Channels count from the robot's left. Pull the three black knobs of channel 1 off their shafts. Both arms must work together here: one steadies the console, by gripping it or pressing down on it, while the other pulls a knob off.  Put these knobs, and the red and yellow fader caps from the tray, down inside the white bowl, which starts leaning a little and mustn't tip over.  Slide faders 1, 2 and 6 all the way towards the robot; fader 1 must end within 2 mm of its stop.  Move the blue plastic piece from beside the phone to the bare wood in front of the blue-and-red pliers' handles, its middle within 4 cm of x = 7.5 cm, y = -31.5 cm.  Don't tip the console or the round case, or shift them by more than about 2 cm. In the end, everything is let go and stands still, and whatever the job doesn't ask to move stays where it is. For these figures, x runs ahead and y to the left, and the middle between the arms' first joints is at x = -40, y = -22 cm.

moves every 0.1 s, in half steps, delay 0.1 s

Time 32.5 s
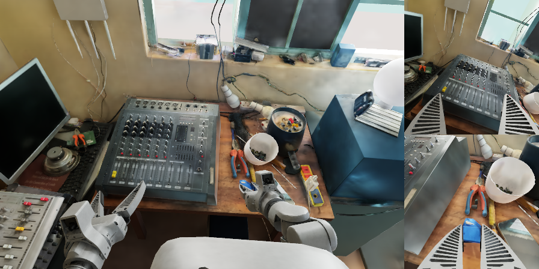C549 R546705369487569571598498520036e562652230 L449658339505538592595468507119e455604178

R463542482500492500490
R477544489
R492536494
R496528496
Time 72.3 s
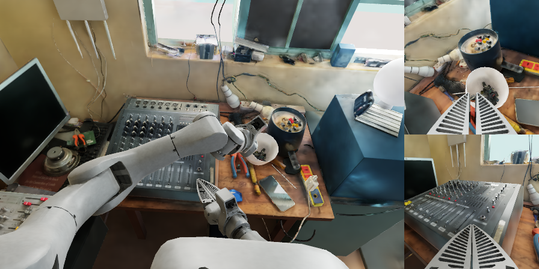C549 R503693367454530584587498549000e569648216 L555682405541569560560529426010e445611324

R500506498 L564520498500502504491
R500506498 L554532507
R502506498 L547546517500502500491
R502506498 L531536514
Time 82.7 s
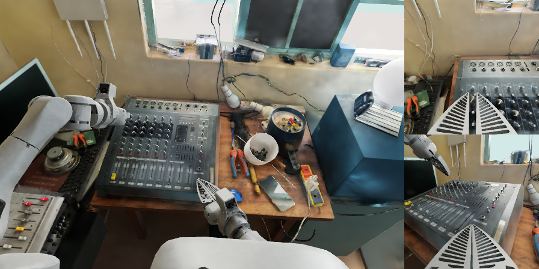C549 R503693367454530584587498549000e569648216 L431672426507571570600500491010e392605291

R500506498 L500494500
R500506498 L500496500
R500506498 L500496500
R502506498 L500496500
R502506496
R500506496
R500506498
R500506498
R502506498
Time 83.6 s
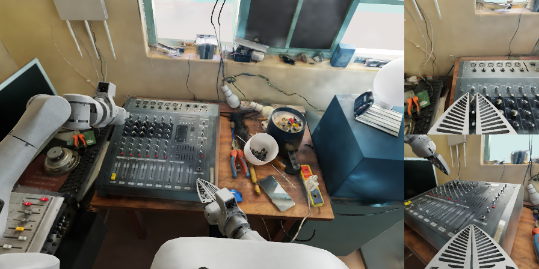C549 R503693367454530584587498549000e570648216 L431671426507571570600500490010e392605291

R502506498
R500506498
R500506498
R502492498 L526498497502506500491
R502478498 L554498493502512500491
R514466505 L570500490502518500491
R527458515498502498500 L572500490504518500491
R529460514 L566496490504516500491
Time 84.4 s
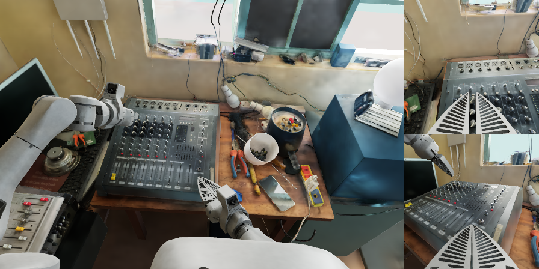C549 R505689368455532583587498548000e570648216 L444670424514569571598500480010e392605292

R537458520496504500500 L568498490504516500491
R550458527494506498500 L572498490504518500491
R552454529496506498500 L572496492504518500491
R552454531496504498500 L570494494504516500491
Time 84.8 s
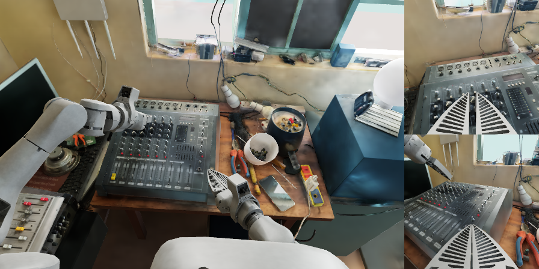C549 R514682372458536583589499545000e572649220 L457670421523568569595500468010e393606293

R552456533496504498500 L574496494504516502491
R552454533496506496500 L572496494504516502491
R552462535496506498514 L572498492504514504491
R554466539496504498510 L572500492504514506491
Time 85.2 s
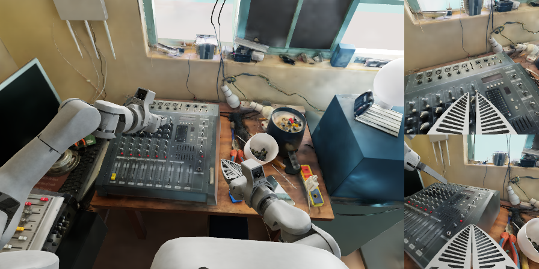C549 R526675378462541583591498542002e573651227 L472670419529567568591503458010e396607296

R554470539496504498508 L574500492504514506491
R554472541496504498514 L572498494504512506491
R556478543494504498514 L574500492504512506491
R557480545494506498508 L574500492504514506491
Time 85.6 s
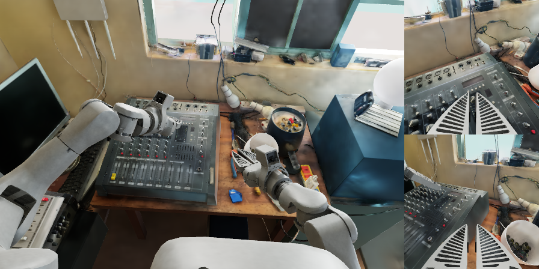C549 R536672384465545582592499540018e575652236 L485671417532567567587507451010e400609301

R559482545494506496516 L574500492504514506491
R558482543494504496515 L574498492506514506491
R559482545494504498508 L574498492506512506491
R559482545494504498516 L574500492504512506491
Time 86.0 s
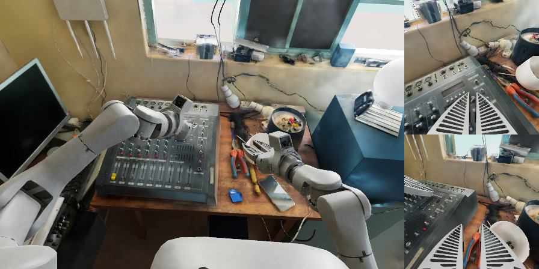C549 R550670394470552580593499536035e578652251 L501672414536567565581513442010e407611306

R561482545496504496516 L576500492504514506491
R561482545496504496509 L572500494504512506491
R560482543494504498516 L572500494504512506491
R561480545494506498515 L572500494504512506491
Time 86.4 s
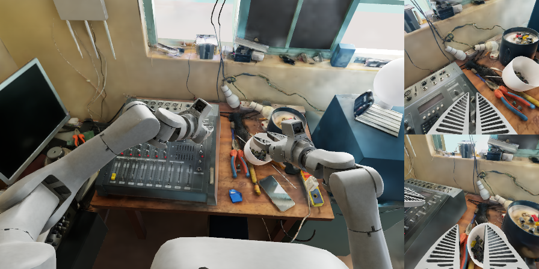C549 R560669401473556579594499533053e583650261 L514672412539567564575517436010e413612311

R561480545494506496508 L572500492504512506491
R559482547494504496513e541468558 L574502492504512506491
R561484549494502498513e545464556 L574506492502512506491e544486532
R565488546496504496507 L570506494502512506491e544484530
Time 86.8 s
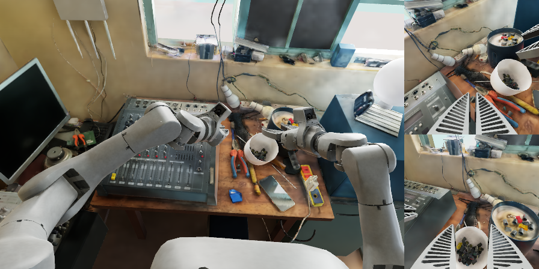C549 R572668409476561576595499530071e589645273 L528674410541567562568522430010e422611317

R555494549496502496500 L570502498504508504491
R551500551494500496500 L572510496504506504491
R557496555494500496500 L572516492502504504491
R559494557496502496500 L570516494502504504491
